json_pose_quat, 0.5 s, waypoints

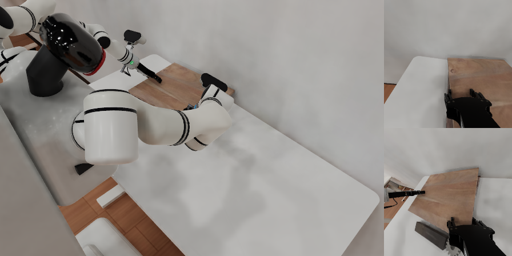R 474 18 68, 31 53 -79, 36 -83 -41, 59. L 534 315 72, 59 -10 -80, 2 -99 14, 59. Camera -174 -562 894, 52 47 -71, 68 -73 1
{"right": {"position": [0.474, 0.018, 0.068], "rotation": [0.252, -0.936, -0.139, -0.204], "gripper": 0.059}, "left": {"position": [0.534, 0.315, 0.072], "rotation": [0.065, 0.948, 0.031, 0.309], "gripper": 0.059}}

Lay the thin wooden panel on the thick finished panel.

{"right": {"position": [0.468, 0.040, 0.064], "rotation": [0.273, -0.928, -0.141, -0.210]}, "left": {"position": [0.547, 0.302, 0.066], "rotation": [0.091, 0.943, 0.028, 0.318]}}
